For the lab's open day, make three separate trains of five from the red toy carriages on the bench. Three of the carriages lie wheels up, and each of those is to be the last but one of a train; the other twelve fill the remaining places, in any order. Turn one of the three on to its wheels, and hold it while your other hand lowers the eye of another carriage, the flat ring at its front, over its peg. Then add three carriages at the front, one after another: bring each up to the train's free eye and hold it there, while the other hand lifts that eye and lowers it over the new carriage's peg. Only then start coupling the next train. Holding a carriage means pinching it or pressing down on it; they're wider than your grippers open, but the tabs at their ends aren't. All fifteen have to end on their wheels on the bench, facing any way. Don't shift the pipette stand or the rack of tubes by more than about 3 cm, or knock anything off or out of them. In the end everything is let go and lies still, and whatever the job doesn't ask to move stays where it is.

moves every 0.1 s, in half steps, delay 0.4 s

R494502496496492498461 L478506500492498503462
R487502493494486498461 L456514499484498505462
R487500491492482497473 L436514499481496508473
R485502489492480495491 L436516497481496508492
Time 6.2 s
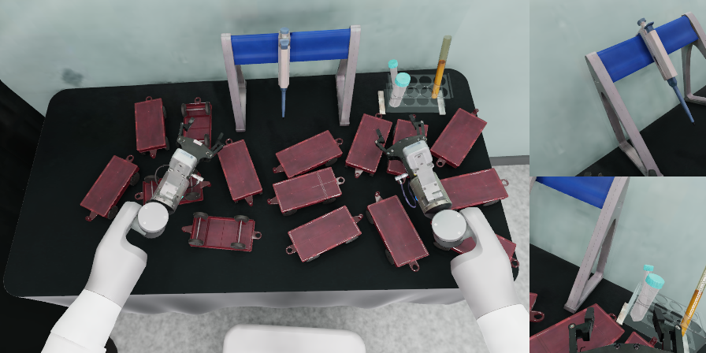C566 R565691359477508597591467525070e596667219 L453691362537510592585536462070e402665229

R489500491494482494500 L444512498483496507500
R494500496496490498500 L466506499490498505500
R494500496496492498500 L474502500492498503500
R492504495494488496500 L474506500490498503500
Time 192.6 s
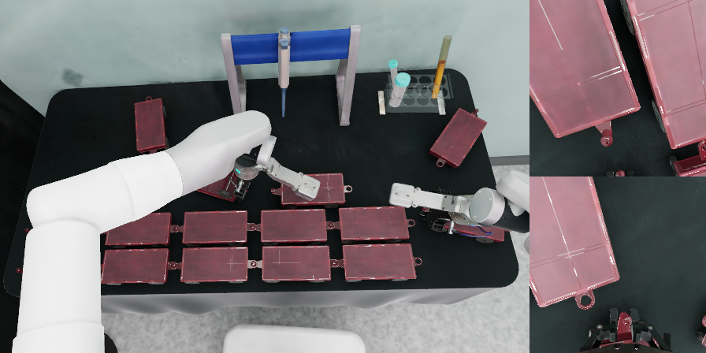C566 R581716315486593533528472592015e623618231 L472717331484599505470500405016e428616284

L506510496500484500490e514498503
L500504502500490502490
L500508502
L500514500500496500490
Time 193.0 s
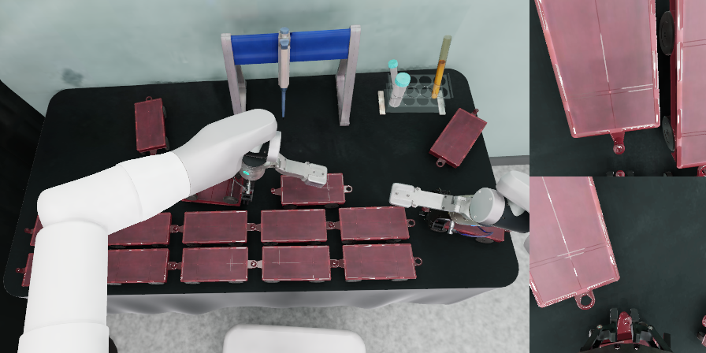C566 R581716315485593533528472592015e623618231 L475717330483599502489500401016e430618284

L500512498
hold
hold
hold
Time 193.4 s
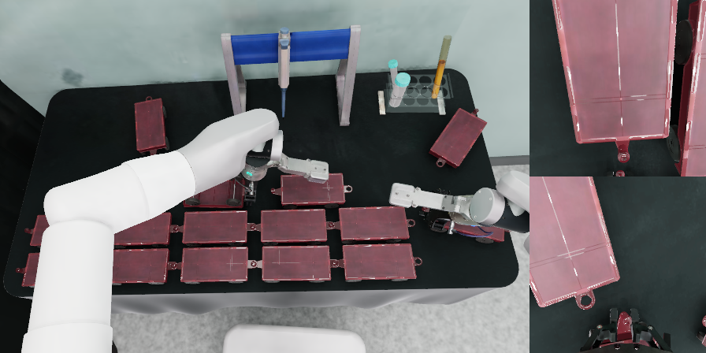C566 R581716315485593533528472592015e623618231 L476719329483599501496500400016e432618284

hold
R500500500500502500517 L500500500500500500516
R500500500500502500517 L500500500500500500516
R500500500500500500514 L500500500500500500514
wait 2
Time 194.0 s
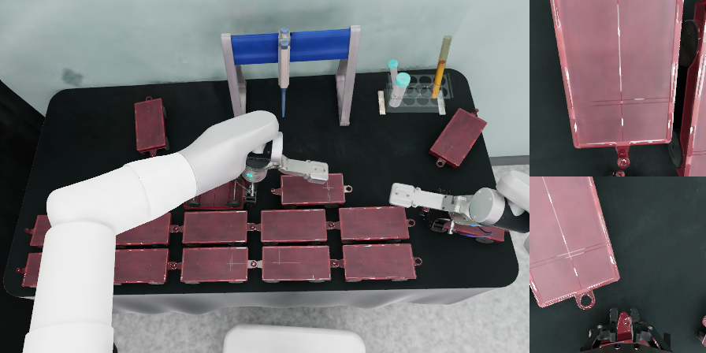C566 R581716315486593533528472592016e623618231 L476720329483599500497500400017e432619284

hold
hold
hold
hold
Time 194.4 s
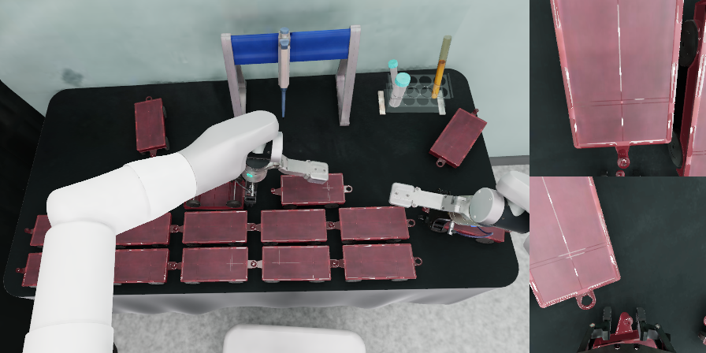C566 R581716315486593532528472592030e623618231 L476720329483599500497500400031e432619284

R496480502 L502478500
R492458503 L504454500
R471444510500504504500 L494432502502500496500
R453442514500508506500 L480422506501500492500
R433464517501510510500 L454448506501500486500
R425488516499512512500 L436480505501500482500e416474477
R429500512499512510500 L428498502499498482500e418484472
R429502512499512510500 L432498503499498484500
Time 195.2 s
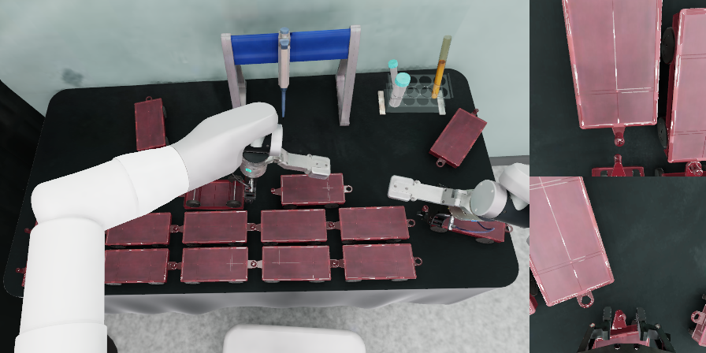C566 R577708316485594532531474591030e623617232 L476711329485599500496500400031e428614284

R427502512499512512500 L440498501499498482500
R431502510499510512500 L448500500501500482500
R433502511499512512500 L452500500501500482500
R429504512499516514500 L454500498499498482500
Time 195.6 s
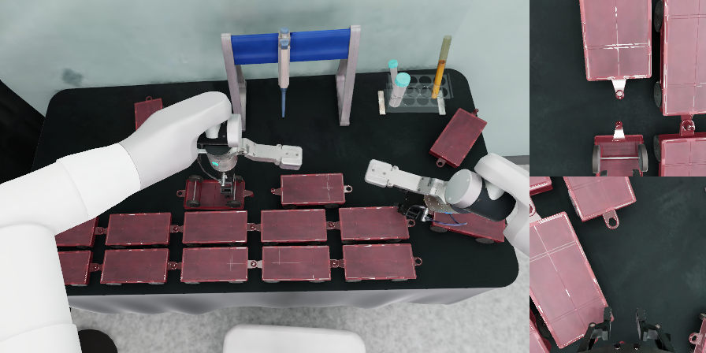C566 R563705319481592534541476588030e620620237 L465706330497600500496500400031e414609280

R431504512501516514500 L454500500499498484500
R433504509501516514500 L454500500499500484500
R429504510501520518500 L454500500498498480500
R442504507501516516500 L460502501499498484500
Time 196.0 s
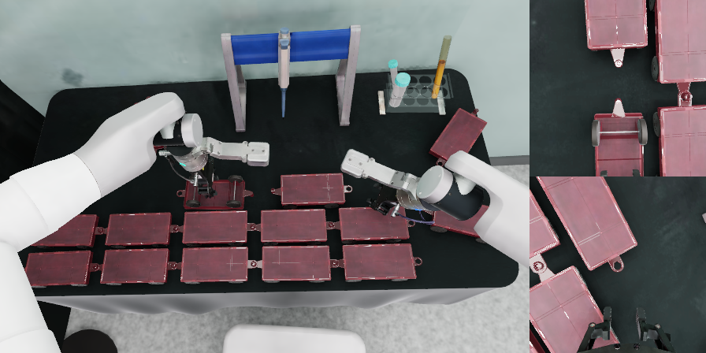C566 R549705322476590536551480584030e616625243 L455706330510600500496501400031e402609274

R448502504501518516500 L462502501499498484500
R444498508504524520500 L464500499498500478500
R440496505506526524500 L456500499498498476500
R448494502506526524500 L458502501498496476500
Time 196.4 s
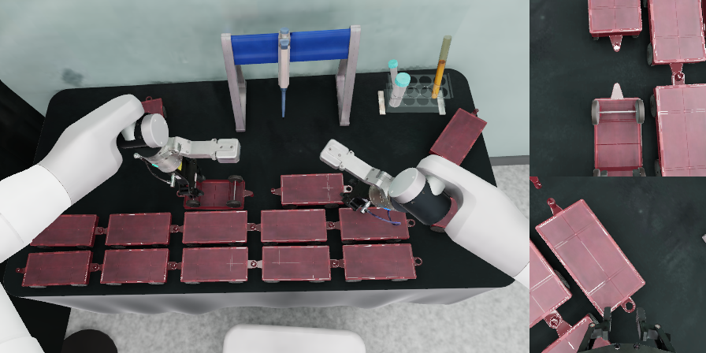C566 R535705325471587541563485576030e611634246 L447706330523597500496500400031e394610268

R470498496503514514500 L474502500499498488500
R476500498505514512500 L476502500499498488500
R474496506509522515500e489524489 L480500500500500480500
R476500496505514514500e493516492 L474504500499498488500
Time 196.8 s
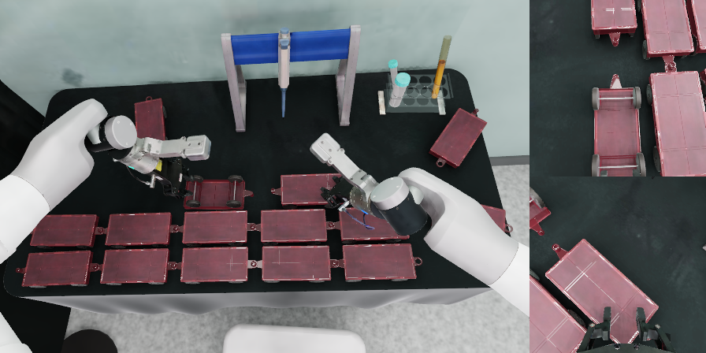C566 R525703328467580550577492563030e607643245 L441705330538593498496500400031e390612264

R485502493503510508500 L478504498499498488500
R488500499505514510500 L484498499500500480500
R486500497503508508500 L482502499499500488500
R494504494 L482506499499498490500
